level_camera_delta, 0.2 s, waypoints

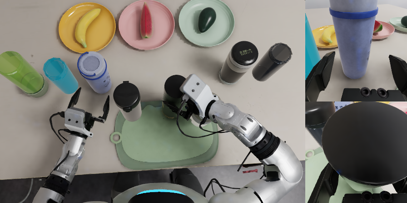R 56 771 239, -72 48 50, 57 1 82, 63. L -174 835 254, 27 6 96, 96 7 -27, 82. Camera 939, 0 96 27, 100 0 0

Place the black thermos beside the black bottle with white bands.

R500500500500500500459 L502496480493531503501
